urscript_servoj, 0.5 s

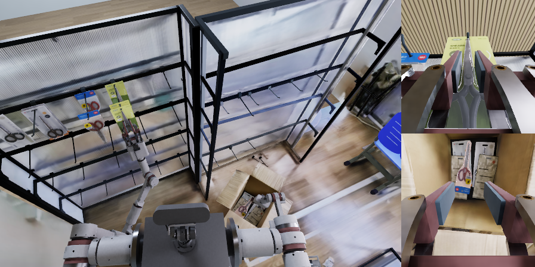R joints 88 -65 -89 -98 24 85 40, 323 -449 461, 18 -1 -98, -60 -79 -10, 39. L joints -93 -100 128 -117 -20 -44 74, 493 253 1200, 37 14 92, 37 -93 -1, 17. Camera -124 -36 1995, 57 -4 -82, -5 -100 1
servoj([1.5341, -1.1298, -1.5474, -1.7059, 0.4229, 1.4844, 0.7054]) # right
rq_move(129) # right
servoj([-1.6210, -1.7440, 2.2390, -2.0433, -0.3514, -0.7706, 1.2948]) # left
rq_move(200) # left

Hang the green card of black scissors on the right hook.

rq_move(126) # right
servoj([-1.6426, -1.7421, 2.2177, -2.0208, -0.4083, -0.7730, 1.3098]) # left
rq_move(255) # left
